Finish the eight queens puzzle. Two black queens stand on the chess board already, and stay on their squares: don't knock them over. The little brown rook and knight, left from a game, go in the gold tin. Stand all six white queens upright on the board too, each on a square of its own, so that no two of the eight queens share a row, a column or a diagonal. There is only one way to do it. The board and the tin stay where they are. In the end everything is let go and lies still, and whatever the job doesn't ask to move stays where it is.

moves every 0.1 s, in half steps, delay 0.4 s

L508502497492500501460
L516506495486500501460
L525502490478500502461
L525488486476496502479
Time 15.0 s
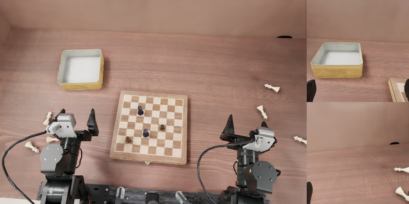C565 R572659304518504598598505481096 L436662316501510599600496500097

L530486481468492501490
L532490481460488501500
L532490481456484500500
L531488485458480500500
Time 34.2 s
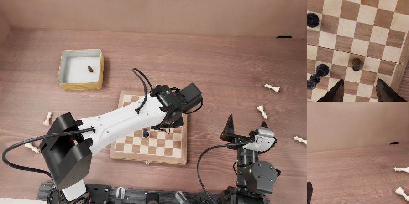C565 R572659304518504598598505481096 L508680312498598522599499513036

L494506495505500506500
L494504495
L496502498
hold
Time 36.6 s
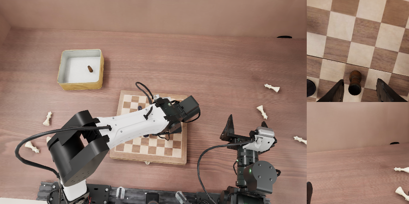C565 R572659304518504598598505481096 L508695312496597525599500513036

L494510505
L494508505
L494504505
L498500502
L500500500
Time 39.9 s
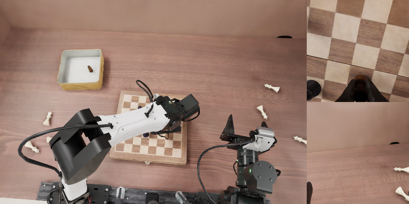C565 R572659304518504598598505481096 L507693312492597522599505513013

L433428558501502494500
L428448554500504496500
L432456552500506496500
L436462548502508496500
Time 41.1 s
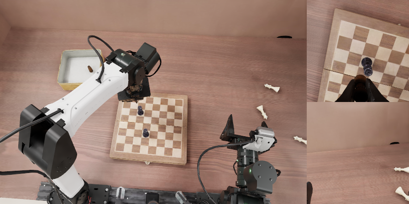C565 R572659304518504598598505481096 L478671334494598518598503517013

L395514583500514498500
L395520583500514498500
L393520584502514498500
L397530581504514498500
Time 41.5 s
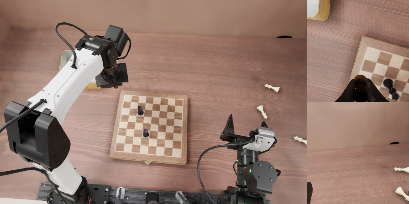C565 R572659304518504598598505481096 L459669347495598519598501519013

L400536579504514498500
L410544572502512500500
L419548565502512500500
L433548556504510500500
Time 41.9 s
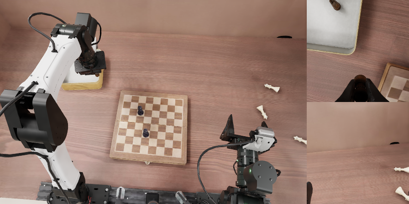C565 R572659304518504598598505481096 L439672362496598520598501518013

L440546549504510500500
L448548543504508500500
L449554541504506498500
L459558532502506498500
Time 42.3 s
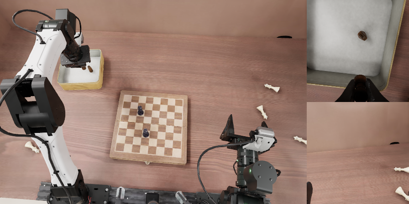C565 R572659304518504598598505481096 L425680373496598521599501516013

L466560525
L477554518
L485548515
L489542509
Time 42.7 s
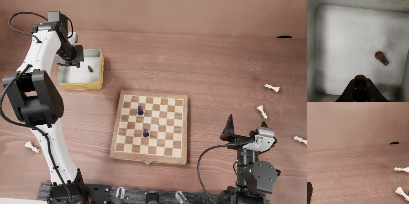C565 R572659304518504598598505481096 L416688379496597522599501515013

L490542503
L494542497
L497546490
L499548484494502497500
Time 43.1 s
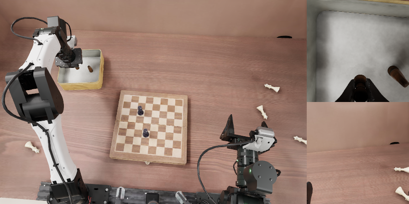C565 R572659304518504598598505481096 L414694382496597524599501514013

L499548484494502497500
L499542484494502497500
L499534486494500497500
L499530486494500497500
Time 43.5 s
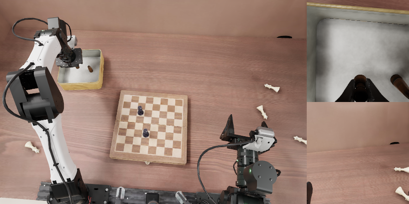C565 R572659304518504598598505481096 L413696384495596526599501513013

L497530486494500497500
L497530486494500497500
L497530486494500497500
L499526488494502499500
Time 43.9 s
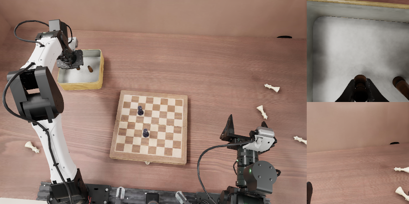C565 R572659304518504598598505481096 L413698384495597526599501513013

L499516492
L500504498
hold
hold
L500498500500500500524
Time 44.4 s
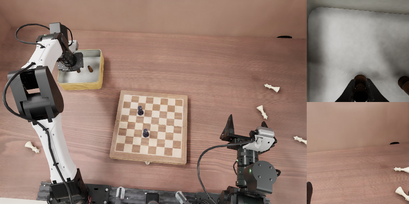C565 R572659304518504598598505481096 L413702382496597523599501513013

L500498500500500500524
L500498500500498500513
hold
L500482500
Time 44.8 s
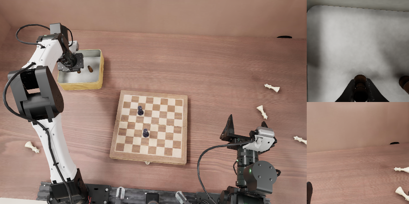C565 R572659304518504598598505481096 L413702382497597523599501512023

L500464498
L498438502
L497410512508500501500
L493390517512500501500
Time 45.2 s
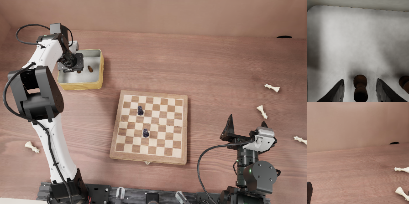C565 R572659304518504598598505481096 L413702381497597522599500512036

L491382507510500501500
L483380493510502501500
L476386478510504501500
L466398451506508497500
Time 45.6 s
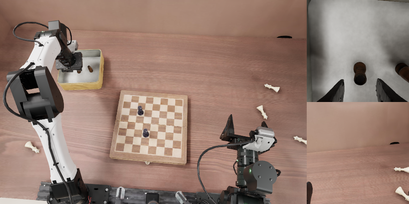C565 R572659304518504598598505481096 L413696379498599517599500513036

L458404433506510495500
L452426412503514494500
L455450398499516490500
L458474391497518488500
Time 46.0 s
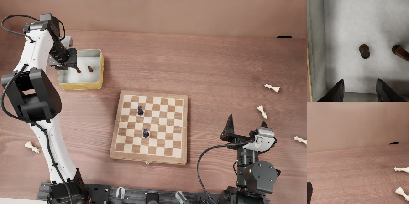C565 R572659304518504598598505481096 L410686373500599512599499512036

L460488391497520486500
L463500397501520486500
L464504405505518486500
L469506420507518487500
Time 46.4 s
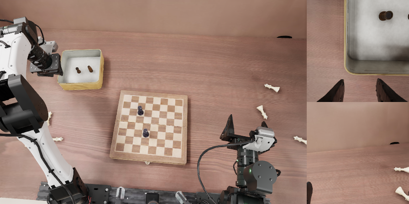C565 R572659304518504598598505481096 L400681357506599508599493509036

L474504434509516489500
L482498451511516493500
L487494461512514495500
L490488473512512497500
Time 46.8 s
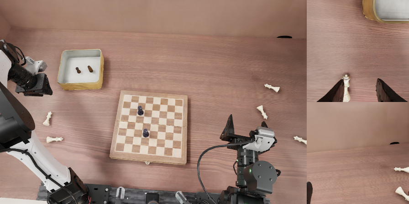C565 R572659304518504598598505481096 L393687338516599502598483505036

L492484479512510497500
L493482485512508499500
L495480490512506501500
L498476498510504501500
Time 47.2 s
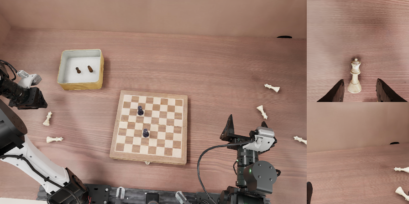C565 R572659304518504598598505481096 L389691329522597502597478501036

L500474502508504503500
L501474506508502503500
L501474506508502503500
L503474506508500503500
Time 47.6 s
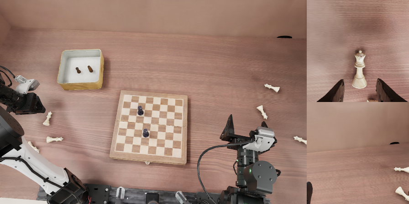C565 R572659304518504598598505481096 L388693326525597503597475498036

L503474506508500503500
L502478504506500503500
L502486502
hold
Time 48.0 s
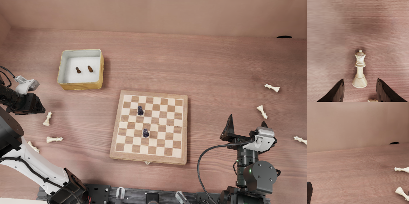C565 R572659304518504598598505481096 L388692326524597503597476497036

hold
hold
hold
hold
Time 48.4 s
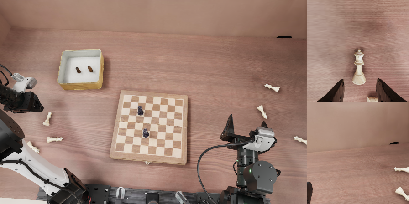C565 R572659304518504598598505481096 L388689327523597506597477497036

L502512500486504499500
L504526500474506500500
L498540502464508503500
L497556506458510506500
L494556505460508507500
L490550505467506509500
L490540503471504509500
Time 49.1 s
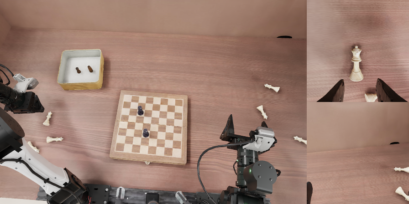C565 R572659304518504598598505481096 L389691326525597497597475496036

L490534503477504508500
L492532505485502507500
L492532505489500507500
L494530505492500505500
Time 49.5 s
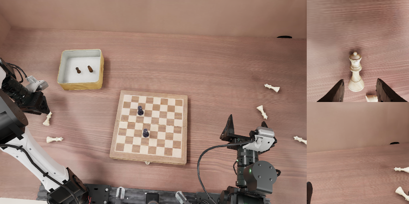C565 R572659304518504598598505481096 L391698326524595479597474496036

L495534506492500505500
L498534504492500505500
L500532502492500503500
L500528498492500503500
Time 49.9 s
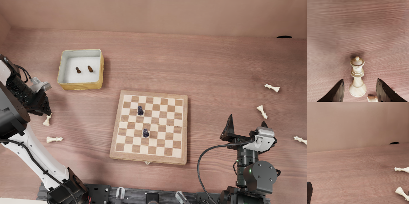C565 R572659304518504598598505481096 L391700326523594475597475496036

L499526494490500501500
L501526494490500501500
L499526494490500501500
L499526494490500501500
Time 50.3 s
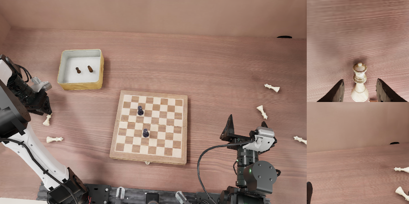C565 R572659304518504598598505481096 L390701327522595476597477495036

L500522496492500503500
L498510500
hold
hold
hold
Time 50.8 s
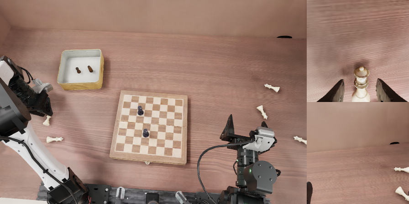C565 R572659304518504598598505481096 L391704326522594472597476496036

L500500502500500500474
L500500502500500498474
L500500502500500498487
L500500502500500498494
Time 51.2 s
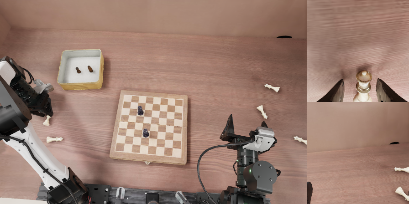C565 R572659304518504598598505481096 L390704326520594472597478496036

L500500502500500498494
L500500502502500500494
hold
hold
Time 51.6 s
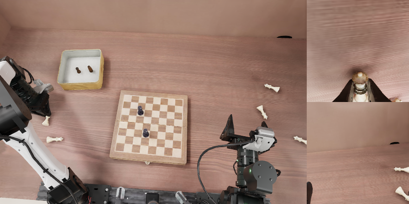C565 R572659304518504598598505481096 L390704326520594472597478496016

L500476502
L500452504504500502490
L512436503510500501490
L521426508518498504490
L554416503533496505490
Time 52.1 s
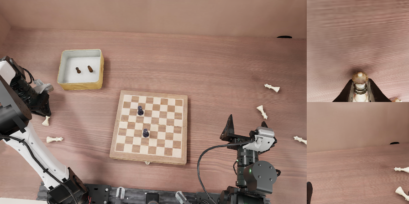C565 R572659304518504598598505481096 L390704326521594472597477497016

L584414495541496504490
L614422490548494502490
L631432487554492499490
L643440481556488497490
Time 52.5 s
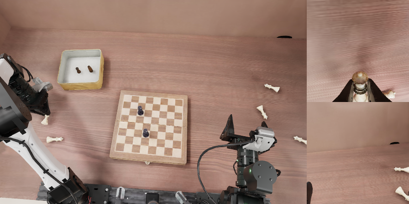C565 R572659304518504598598505481096 L393698326520595476598478495016

L647442479556486493490
L645444477555486491490
L642448476553484491490
L636452472549484492490
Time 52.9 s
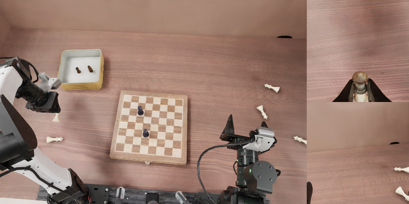C565 R572659304518504598598505481096 L412687325515599504598485489016

L628456473547480492490
L610462472543476492490
L592468474540474495490
L576472479538470497490
